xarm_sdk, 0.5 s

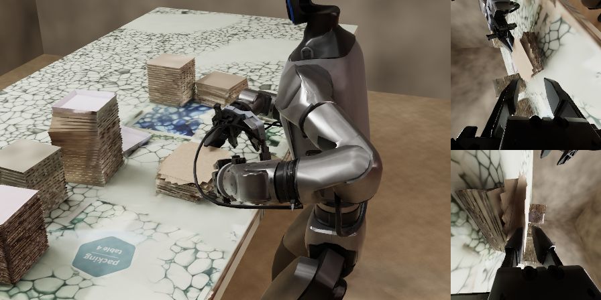R 211 -3 73, 21 94 -28, 6 27 96, 14. L 128 150 94, 53 -71 -47, -28 38 -88, 40. Camera -174 975 620, 30 -83 -47, -94 -33 0
right.set_servo_cartesian([210.8, -2.9, 72.9, 106.1, 0.0, 167.1])
right.set_gripper_position(142)
left.set_servo_cartesian([128.4, 149.8, 94.5, -118.1, 0.4, -143.4])
left.set_gripper_position(412)

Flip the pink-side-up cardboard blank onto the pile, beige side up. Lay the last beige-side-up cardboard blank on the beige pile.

right.set_servo_cartesian([205.3, -27.9, 73.5, 117.6, 0.0, 167.1])
right.set_gripper_position(158)
left.set_servo_cartesian([128.2, 150.3, 94.1, -118.1, 0.3, -143.3])
left.set_gripper_position(414)
